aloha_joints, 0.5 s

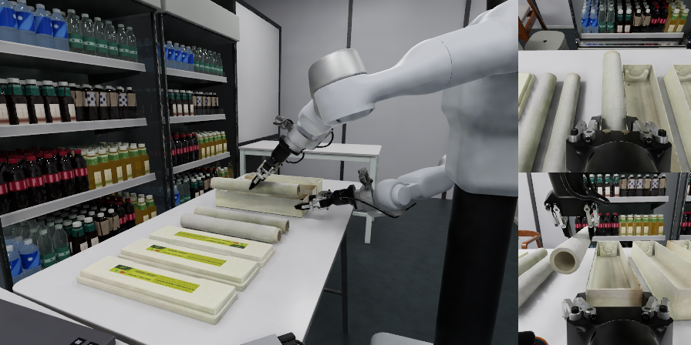R joints -67 70 -16 102 21 -2 49, 478 -71 33, 96 -3 -26, -3 -100 0, 79. L joints -13 -67 64 -92 -119 8 -71, 610 -9 99, 63 -2 -77, -4 -100 0, 42. Camera 250 886 353, 35 -91 -21, -93 -36 -1
[-0.218, -1.176, 1.111, -1.612, -2.081, 0.143, -1.245, 0.48, -1.174, 1.224, -0.275, 1.785, 0.359, -0.028, 0.864, 0.92]

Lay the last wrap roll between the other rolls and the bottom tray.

[-0.142, -1.092, 1.174, -1.576, -1.981, 0.116, -1.096, 0.00, -1.174, 1.224, -0.274, 1.784, 0.359, -0.028, 0.864, 0.45]
